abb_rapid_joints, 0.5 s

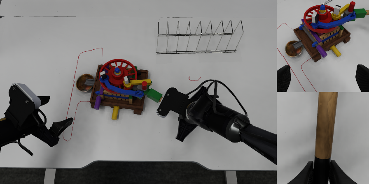R joints 35 91 -47 -20 39 -11, 268 -148 95, 31 1 -95, 85 -45 28, 20. L joints 10 52 -28 -56 50 83, 229 210 210, 57 -52 -64, -67 -74 1, 85. Camera -7 -10 853, 42 1 -91, 2 -100 -1
T_ROB_R: MoveAbsJ [35.3,91.0,-47.3,-19.7,39.2,-10.6], vmax, fine, tool0;
T_ROB_R: g_MoveTo 20.1;
T_ROB_L: MoveAbsJ [10.1,52.0,-28.0,-55.9,49.9,82.8], vmax, fine, tool0;
T_ROB_L: g_MoveTo 84.8;

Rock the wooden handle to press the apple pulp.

T_ROB_R: MoveAbsJ [18.2,98.1,-56.7,0.2,35.4,-65.3], vmax, fine, tool0;
T_ROB_R: g_MoveTo 19.7;
T_ROB_L: g_MoveTo 85.4;
